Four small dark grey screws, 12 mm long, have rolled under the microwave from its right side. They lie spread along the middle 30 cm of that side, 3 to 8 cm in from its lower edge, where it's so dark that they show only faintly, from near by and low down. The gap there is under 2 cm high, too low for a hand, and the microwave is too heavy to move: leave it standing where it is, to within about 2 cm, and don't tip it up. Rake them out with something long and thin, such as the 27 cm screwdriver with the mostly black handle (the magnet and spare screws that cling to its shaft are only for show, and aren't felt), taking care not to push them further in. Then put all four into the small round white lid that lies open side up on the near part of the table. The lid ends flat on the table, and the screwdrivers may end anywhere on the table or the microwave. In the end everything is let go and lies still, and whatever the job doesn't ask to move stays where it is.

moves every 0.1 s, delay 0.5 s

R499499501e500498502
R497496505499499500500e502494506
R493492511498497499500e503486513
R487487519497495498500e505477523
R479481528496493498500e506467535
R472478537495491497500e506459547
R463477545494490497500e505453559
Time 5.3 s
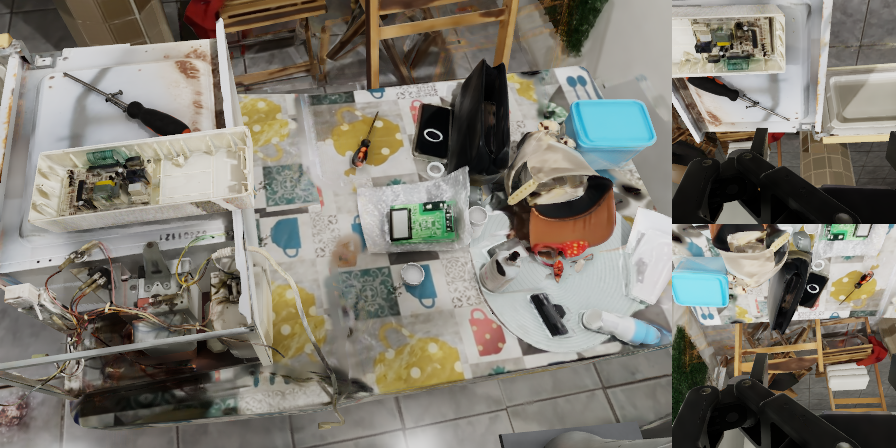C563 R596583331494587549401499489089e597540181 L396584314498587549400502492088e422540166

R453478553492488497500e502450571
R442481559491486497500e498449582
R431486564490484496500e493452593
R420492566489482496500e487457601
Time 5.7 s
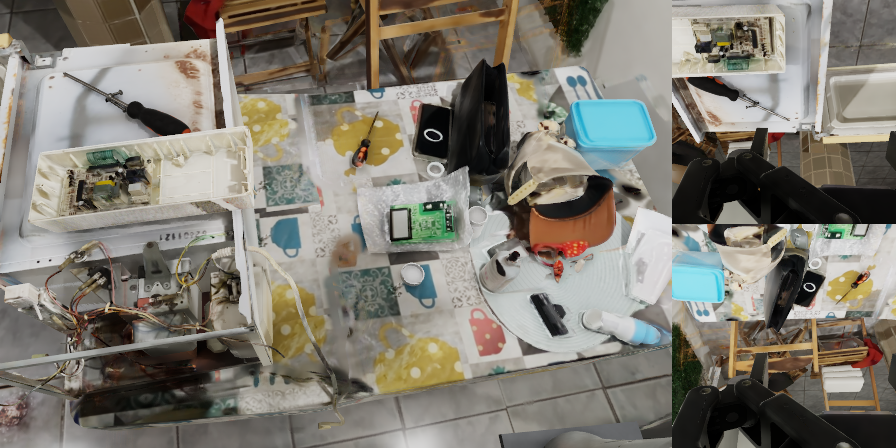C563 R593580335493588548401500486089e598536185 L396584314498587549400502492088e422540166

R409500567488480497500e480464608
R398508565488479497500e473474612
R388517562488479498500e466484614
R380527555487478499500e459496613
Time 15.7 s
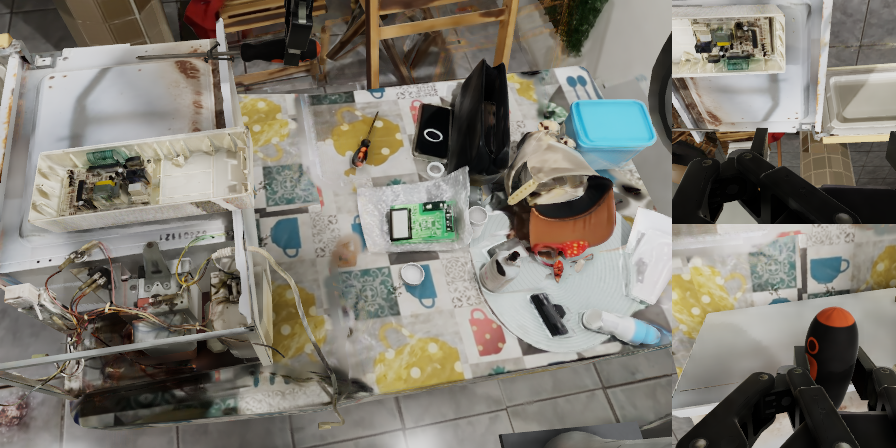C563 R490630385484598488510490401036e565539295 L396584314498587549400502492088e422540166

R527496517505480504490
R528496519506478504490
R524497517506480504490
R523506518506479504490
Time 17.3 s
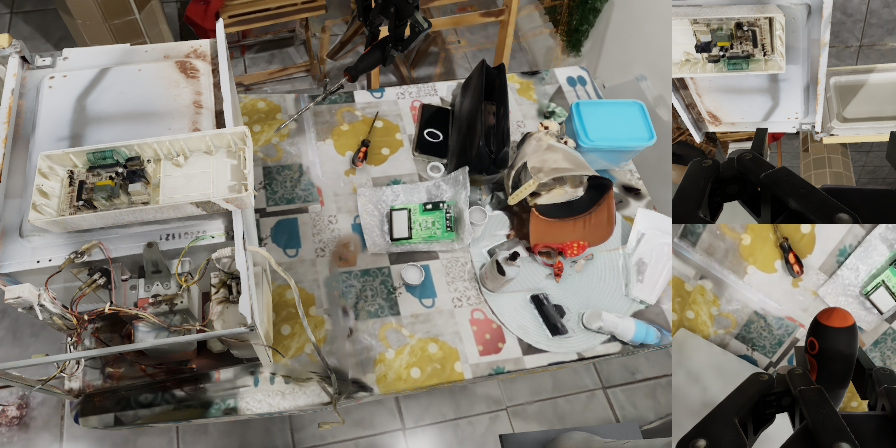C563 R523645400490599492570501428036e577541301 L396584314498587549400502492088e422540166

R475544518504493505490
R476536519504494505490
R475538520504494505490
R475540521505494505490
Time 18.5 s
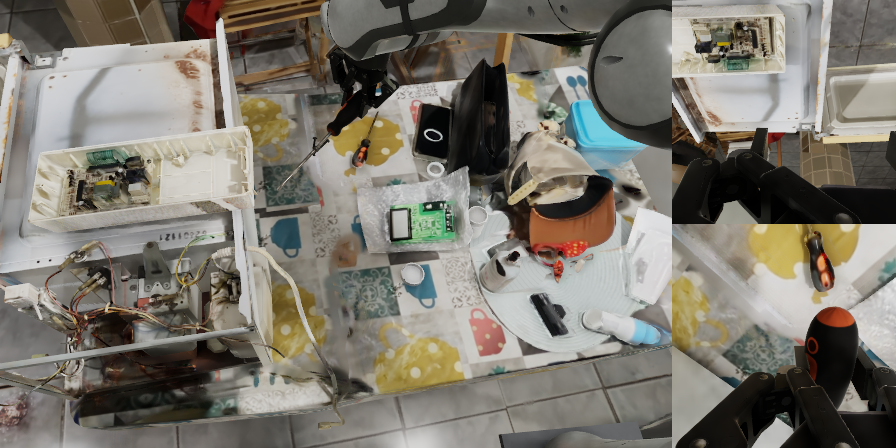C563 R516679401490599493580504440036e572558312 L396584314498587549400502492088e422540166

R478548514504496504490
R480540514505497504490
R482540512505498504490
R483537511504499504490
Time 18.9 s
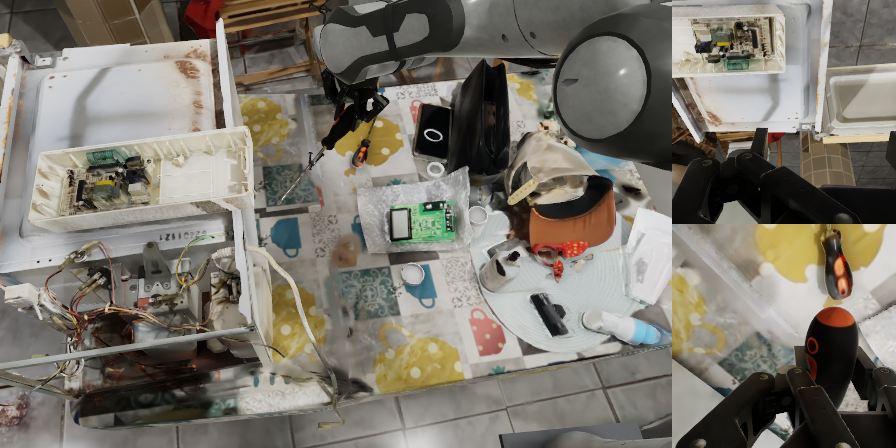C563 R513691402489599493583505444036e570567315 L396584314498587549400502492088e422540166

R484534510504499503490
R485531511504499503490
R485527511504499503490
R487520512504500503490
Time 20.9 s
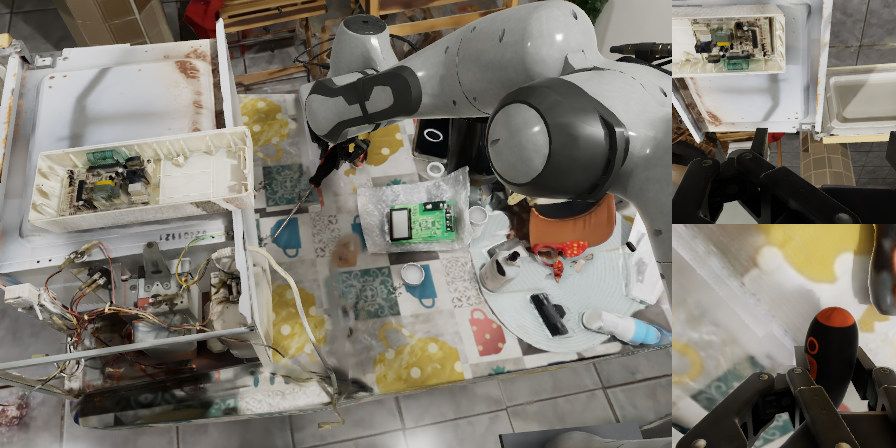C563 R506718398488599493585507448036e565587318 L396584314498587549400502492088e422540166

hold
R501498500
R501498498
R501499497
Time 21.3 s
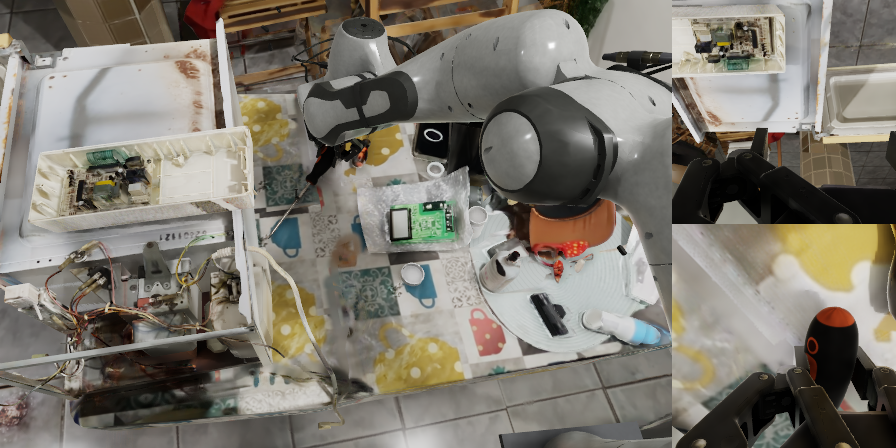C563 R504720400487599496585509448036e564589318 L396584314498587549400502492088e422540166

R501499497
R501499497
R501499497
R501499497
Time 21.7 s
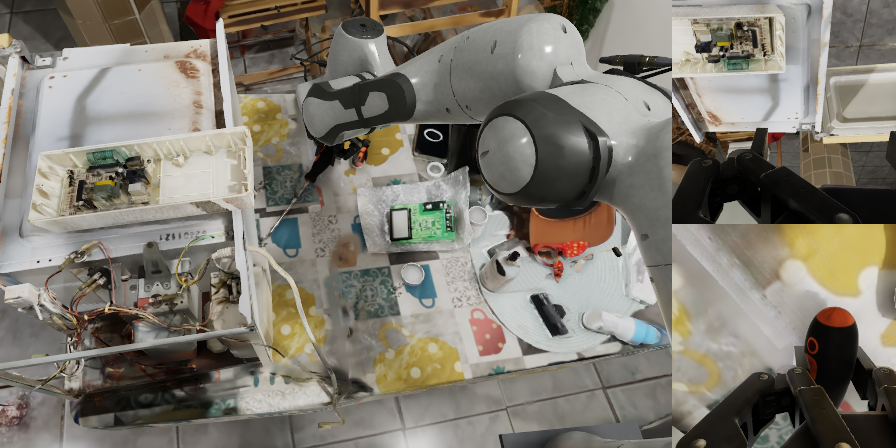C563 R504720402486599497585510448036e564591318 L396584314498587549400502492088e422540166

R501499497
R498502493
R496505489499501501490
R492507484
R489507481499502502490
R484505475
R481502471
R479498466
R478496463
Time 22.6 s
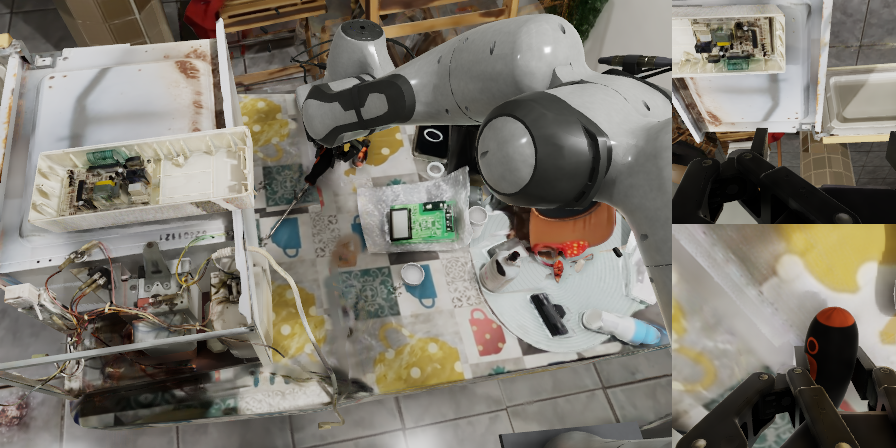C563 R503721400486599496585510448036e563591318 L396584314498587549400502492088e422540166

R476496460
R476496459
R500500500500500500490
R500500500
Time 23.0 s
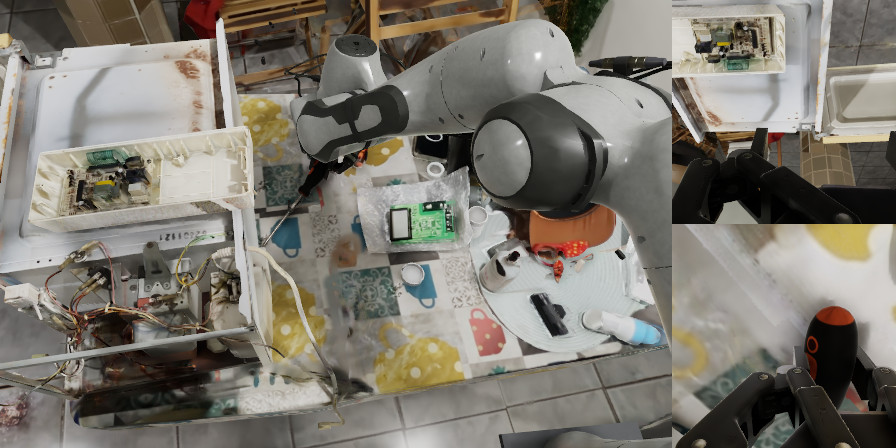C563 R500724394485599496585511448037e562590318 L396584314498587549400502492088e422540166

R504500506
R505500506
R502500505
R501500504
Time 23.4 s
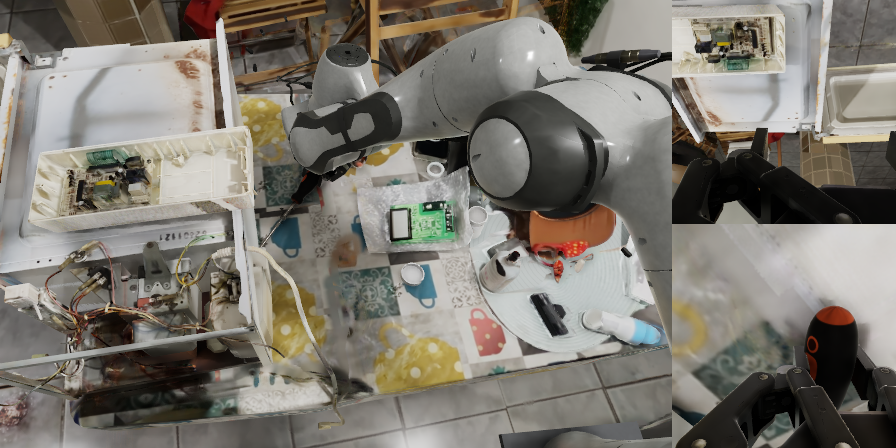C563 R496724390485599496585511449037e560588317 L396584314498587549400502492088e422540166

R500500503
R499500503
R499500502
R499501502
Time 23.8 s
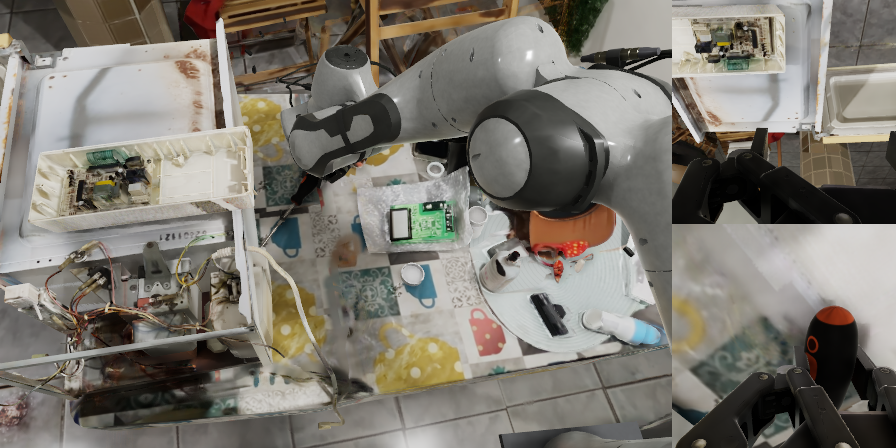C563 R496724390485599497585511448036e560587317 L396584314498587549400502492088e422540166

R499501501
R499502500
R498501500
R498500499
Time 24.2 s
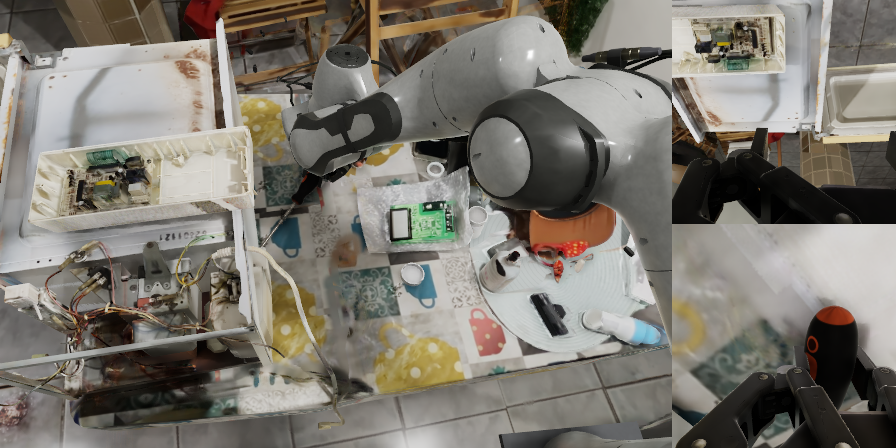C563 R497724390485599497585511448036e560587317 L396584314498587549400502492088e422540166

hold
hold
hold
hold
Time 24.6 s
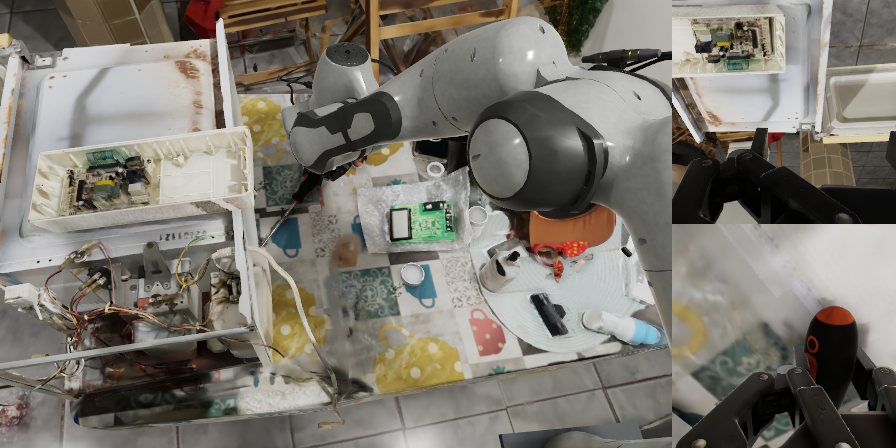C563 R497724391486599496585511448036e560588317 L396584314498587549400502492088e422540166

hold
R498497496501501499490
R496493491503502498490
R491493483503502497490
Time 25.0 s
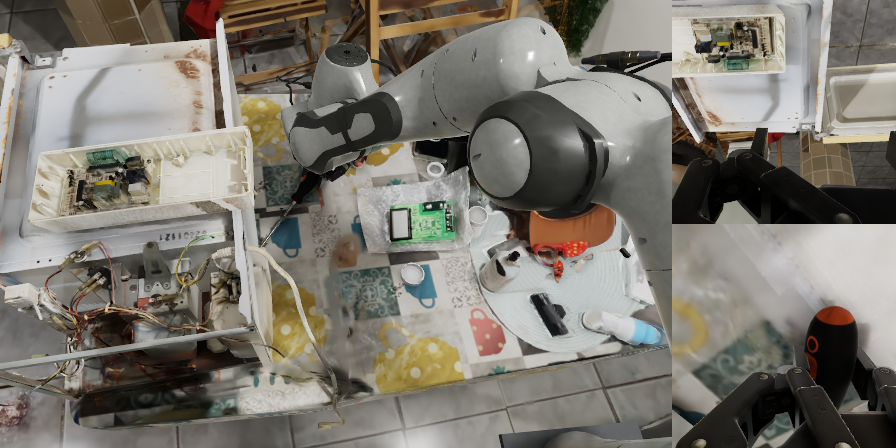C563 R496724390485599496585511449036e560588317 L396584314498587549400502492088e422540166

R487493474503502497490
R484493468502502498490
R485494466503502498490
R488494465502502498490
R489494465502502498490
R495494471502502497490
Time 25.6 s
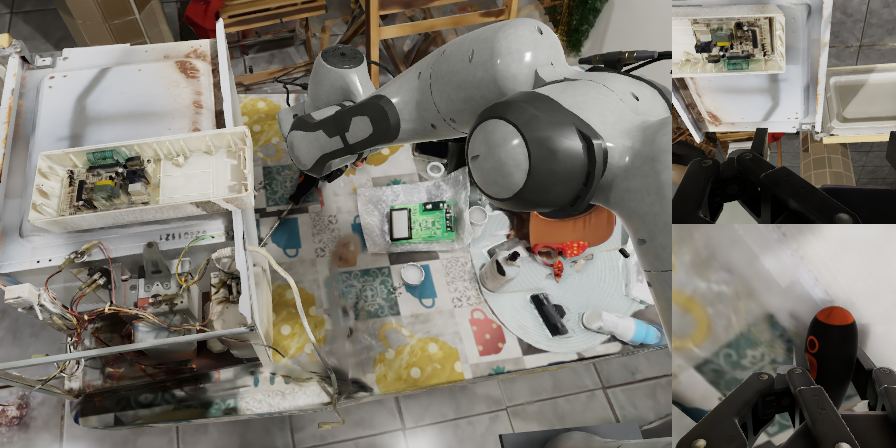C563 R494724389486599497585511449037e559588316 L396584314498587549400502492088e422540166

R498494477503502497490
R504494486504502497490
R508494491504502497490
R511494495504501497490
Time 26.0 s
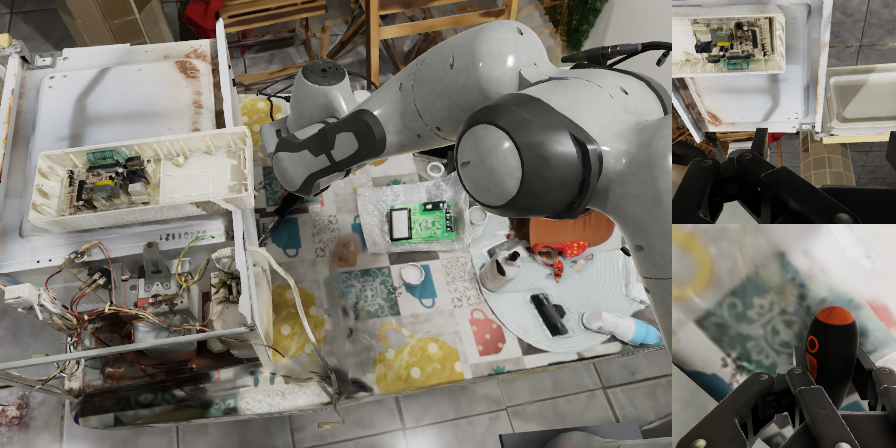C563 R487724380485599497585511449037e555585314 L396584314498587549400502492088e422540166

R512494495504500497490
R513494494504498497490
R515494493504495497490
R515494493505493497490
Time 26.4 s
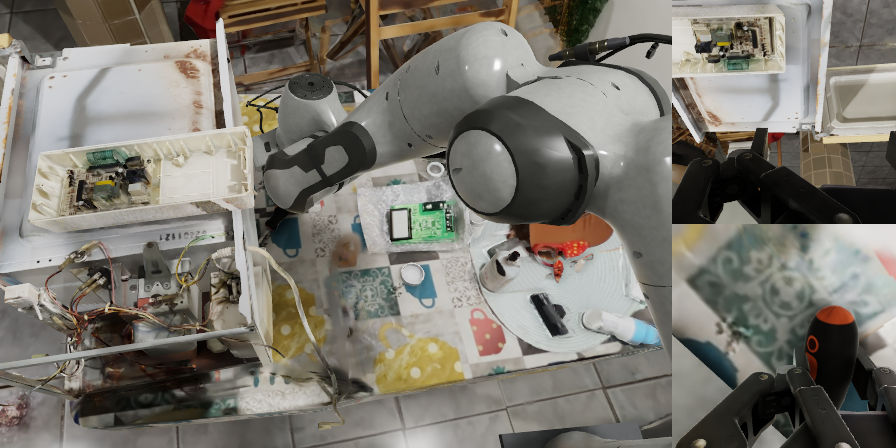C563 R484724374486599497585510449037e553583313 L396584314498587549400502492088e422540166

R516494493505491497490
R515494493504490497490
R515494494504488497490
R515494494504488498490
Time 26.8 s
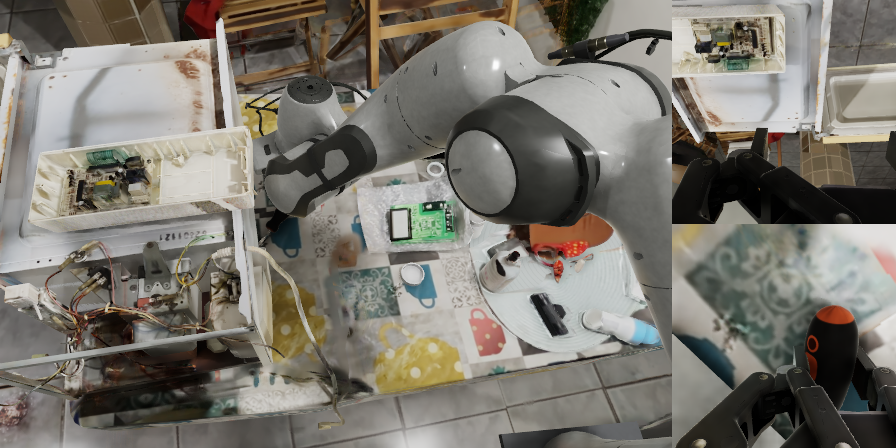C563 R484724373487599499586511451037e552582312 L396584314498587549400502492088e422540166

R515494495504488498490
R516494495504488498490
R516494495504488498490
R517494494504488499490
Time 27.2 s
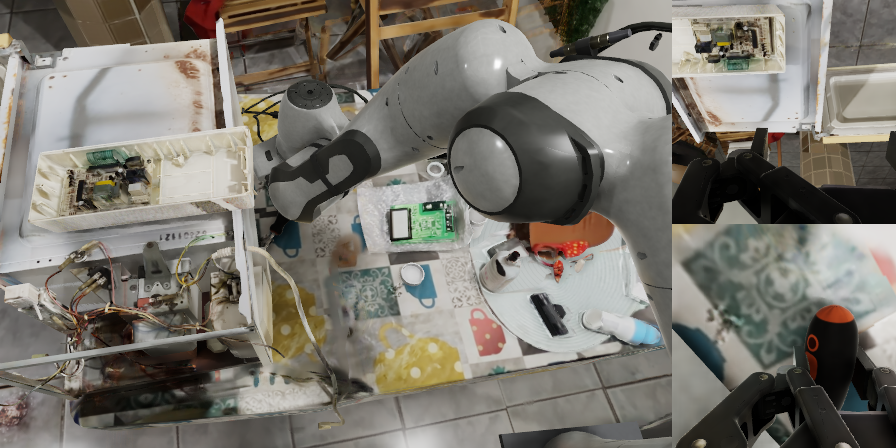C563 R485724372488599500590511458037e553581312 L396584314498587549400502492088e422540166

R517494494504488499490
R518494494504488499490
R518494494504488499490
R518494493504488499490
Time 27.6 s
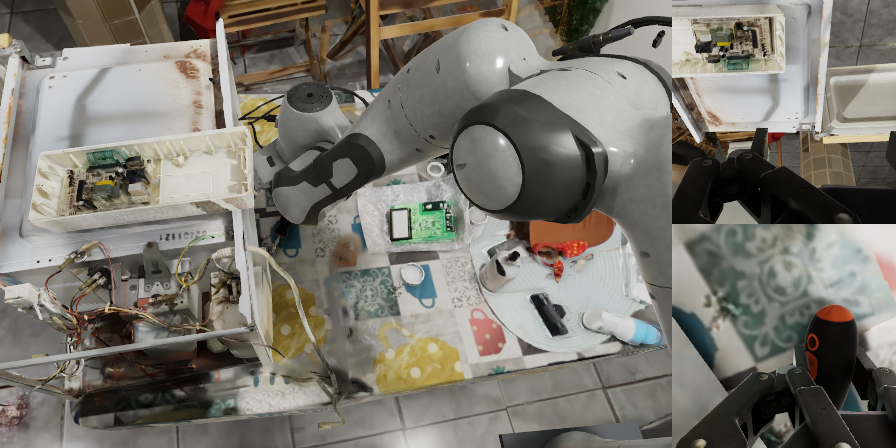C563 R486724372489599501595510469037e553580312 L396584314498587549400502492088e422540166

R519494493503488499490
R519493493503488499490
R520493493503488499490
R520493494504488500490
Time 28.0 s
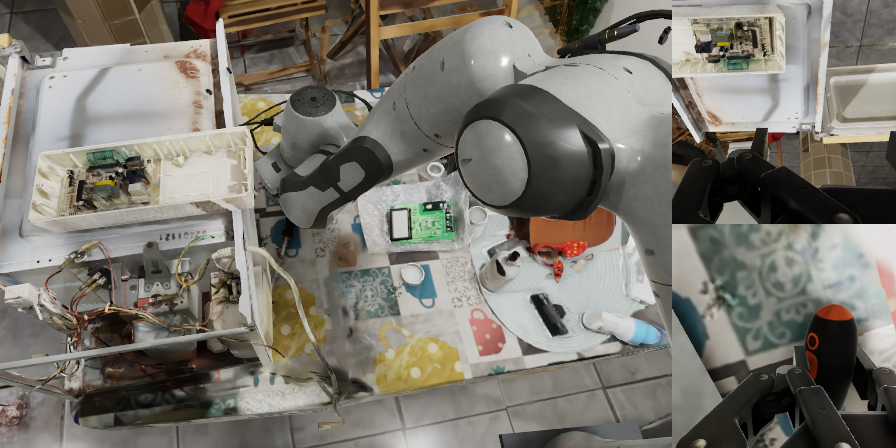C563 R488724372490599503598511481037e554579312 L396584314498587549400502492088e422540166

R519493494504488500490
R519493494503488500490
R520493493503488500490
R520493494503488500490
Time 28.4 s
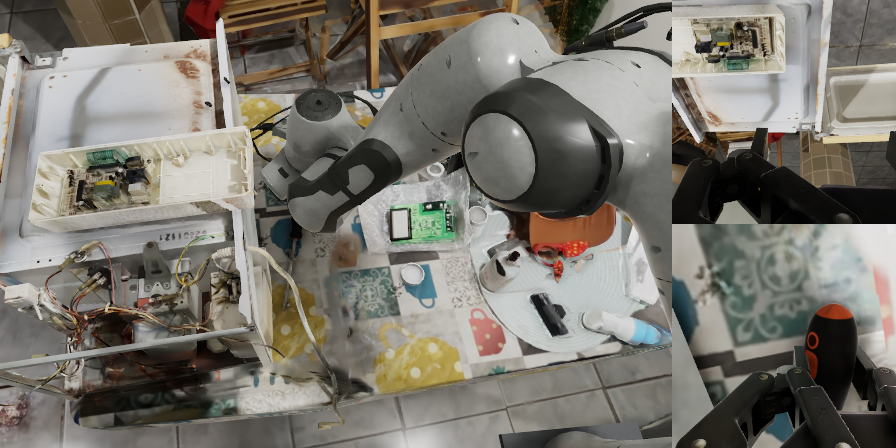C563 R490724371490599505599510493037e555578313 L396584314498587549400502492088e422540166

R520493494503489500490
R517493494502492500490
R516493494502492500490
R516493494502492501490
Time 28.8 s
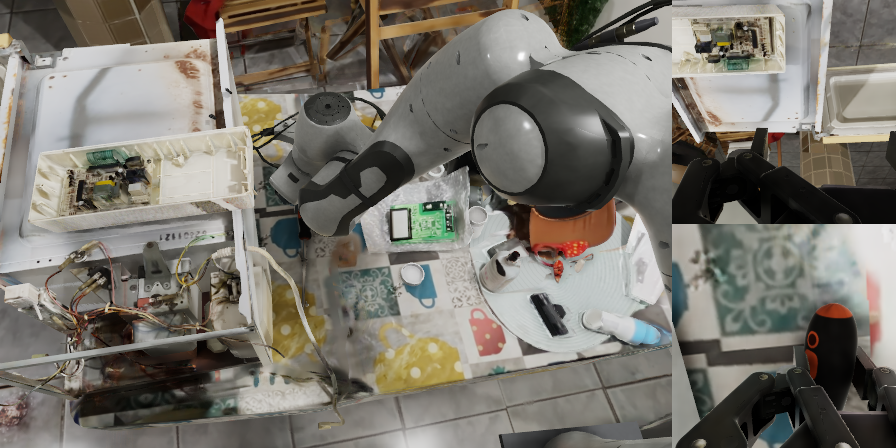C563 R493724371489599506599510505037e557577314 L396584314498587549400502492088e422540166

R514493494502494501490
R513493494502496501490
R511493493
R510493493
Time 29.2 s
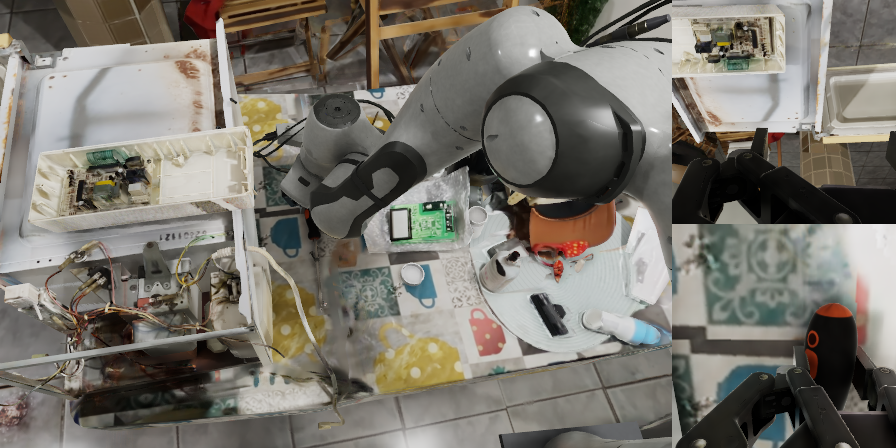C563 R496724371489599507598510515037e559576314 L396584314498587549400502492088e422540166

R509493493
R509493494
R508494495
R506495496
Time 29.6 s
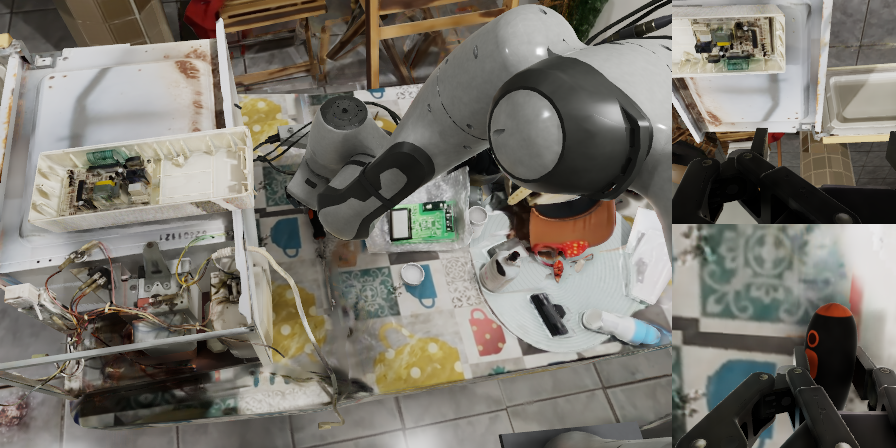C563 R498724372488599508597511521036e561576315 L396584314498587549400502492088e422540166

R504497497
R501499498
hold
R498501501
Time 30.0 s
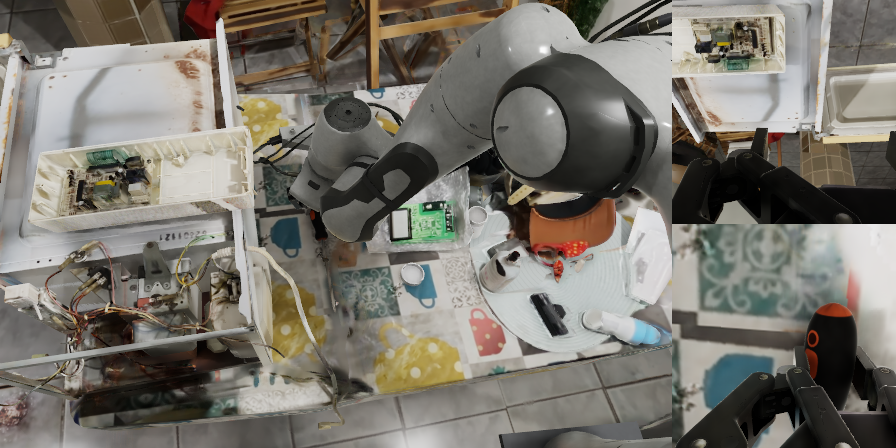C563 R499724371487599509597511522036e561575315 L396584314498587549400502492088e422540166

R498502501
R498502501
R498502501
R498501502
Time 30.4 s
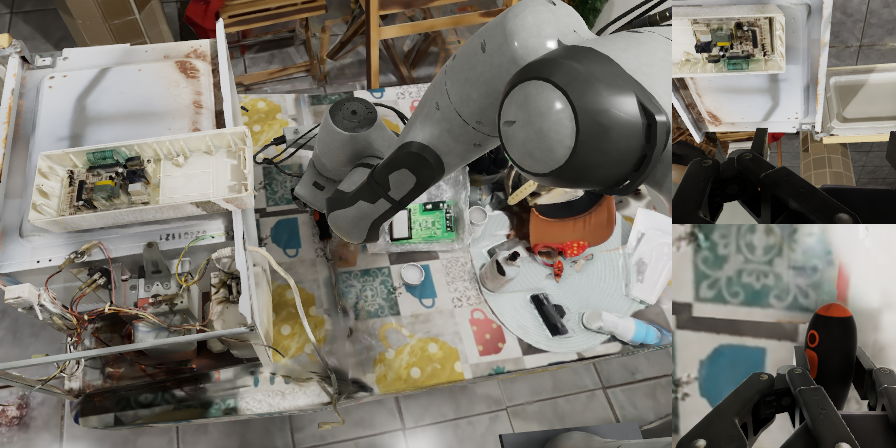C563 R500722370487599509597511522036e561572314 L396584314498587549400502492088e422540166

R498501502
R499501502
R499501502
R499491502
R499482502
R501477512500507501490
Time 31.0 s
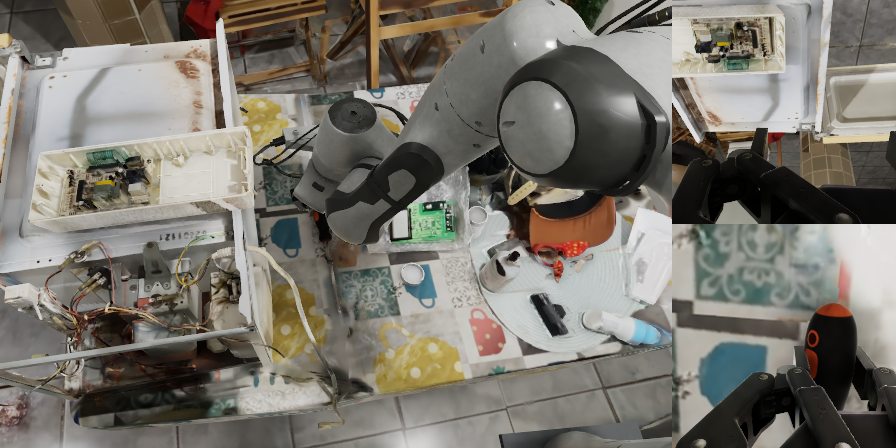C563 R500722369487599509597510522036e561572314 L396584314498587549400502492088e422540166

R504476520499514502490
R508482526499520502490
R511490531498524503490
R512497533498526503490
R511502534498526503490
R509505535498526504490
R507508536498527504490
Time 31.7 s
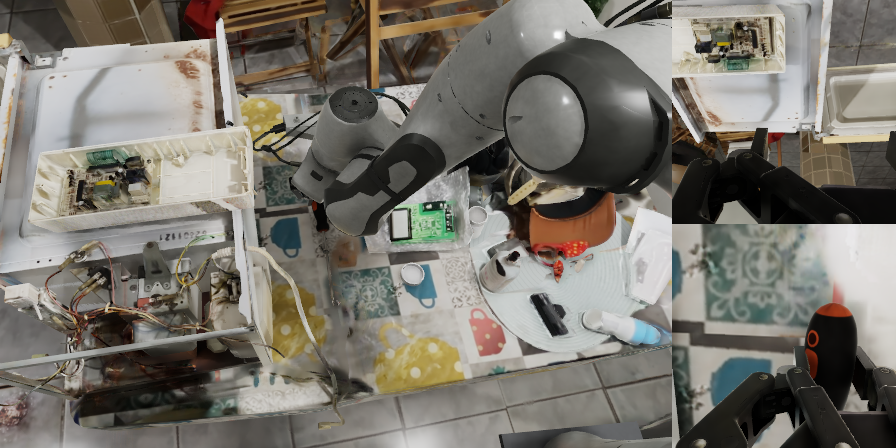C563 R500717374486598512598512516036e562570314 L396584314498587549400502492088e422540166

R506510536498527504490
R506511537498527504490
R505511538499527504490
R504511536499525503490
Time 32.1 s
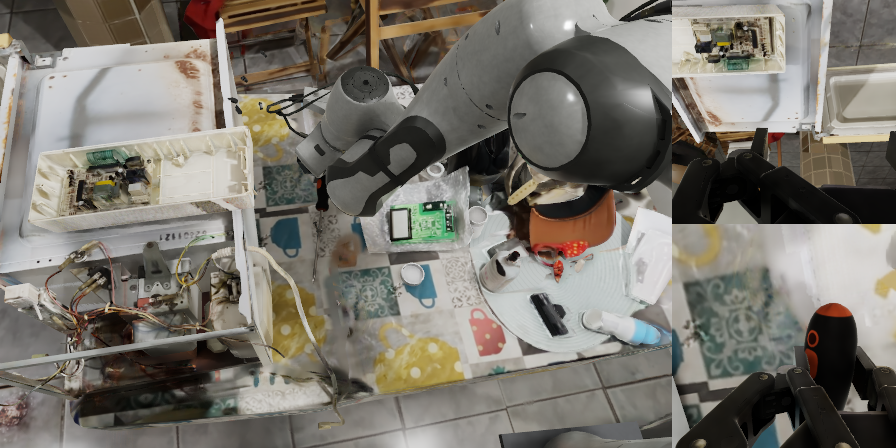C563 R503714385486598516598516492036e563570314 L396584314498587549400502492088e422540166

R502511527498519502490
R501513522498517502490
R500514519498516502490
R501515518498515502490
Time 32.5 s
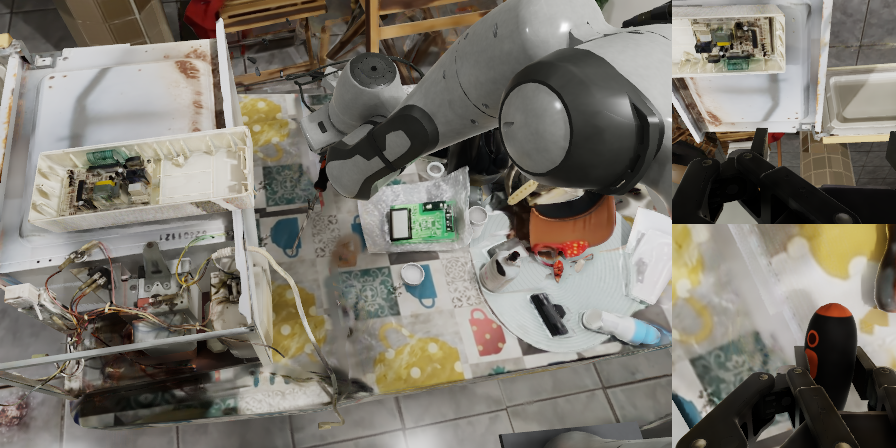C563 R506714396486597521592520468036e562573315 L396584314498587549400502492088e422540166

R501515514498512501490
R500516508498508501490
R499517503497505501490
R498518500497504500490
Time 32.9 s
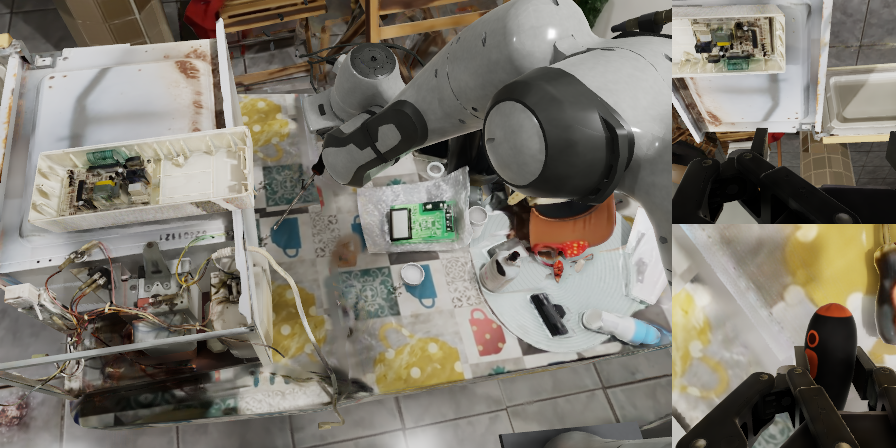C563 R507714404487596524584523451036e561578315 L396584314498587549400502492088e422540166

R498518498497503500490
R498518498497503500490
R499517498498503500490
R500514499498503500490
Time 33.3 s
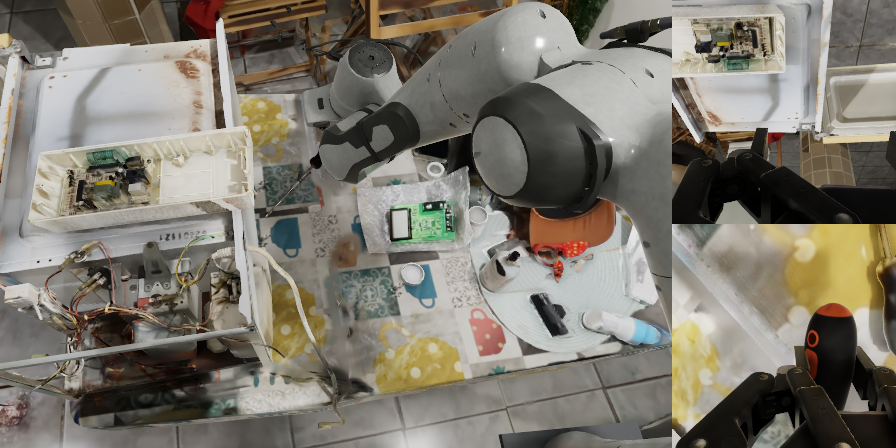C563 R508716408488596526579525444036e560582316 L396584314498587549400502492088e422540166

R500511500498503500490
R500508501498503500490
R501507501498503500490
R502508500498503500490
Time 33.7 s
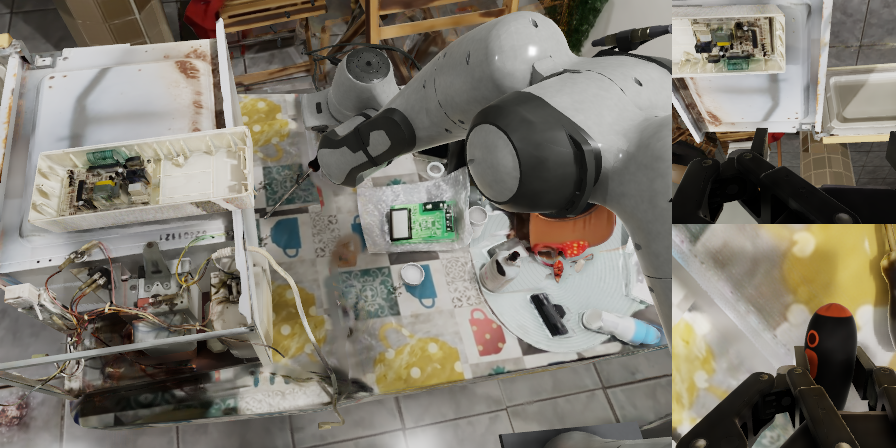C563 R507719408488596525579525443036e559584316 L396584314498587549400502492088e422540166

R502508499498503500490
R501508499
R500505500
R500503500
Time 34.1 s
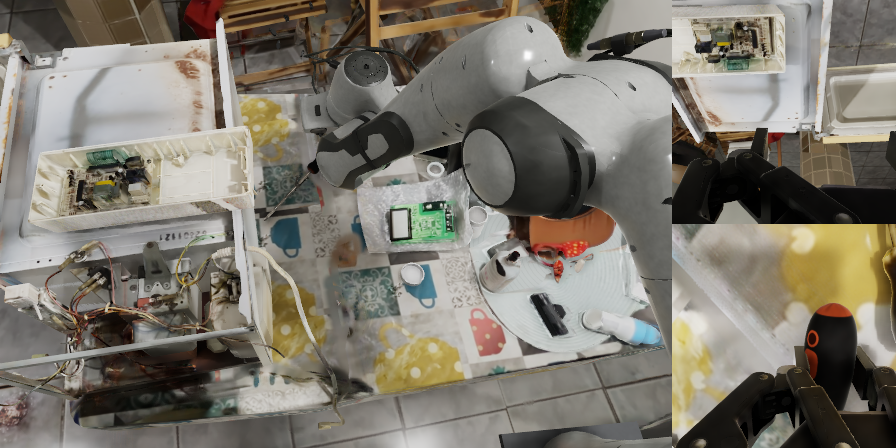C563 R506720408488596525578525443036e559585316 L396584314498587549400502492088e422540166

hold
hold
hold
hold
